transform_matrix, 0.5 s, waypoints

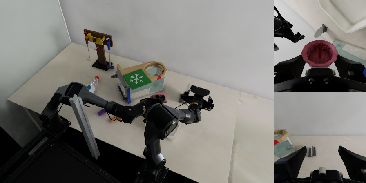R 396 -395 202, 94 -1 -34, -1 -100 0, 99. L 282 -203 198, 90 -30 -33, -1 73 -68, 79. Camera -352 -370 993, 60 27 -75, 41 -91 0
right matrix: 0.339 -0.010 0.941 0.396 -0.008 -1.000 -0.008 -0.395 0.941 -0.004 -0.339 0.202; gripper: 0.099
left matrix: -0.445 -0.009 0.895 0.282 -0.613 0.731 -0.298 -0.203 -0.652 -0.682 -0.331 0.198; gripper: 0.079

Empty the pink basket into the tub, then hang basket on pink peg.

right matrix: 0.338 -0.010 0.941 0.396 -0.008 -1.000 -0.008 -0.395 0.941 -0.005 -0.338 0.202
left matrix: -0.447 -0.218 0.868 0.308 -0.787 0.557 -0.266 -0.143 -0.425 -0.801 -0.420 0.211; gripper: 0.039
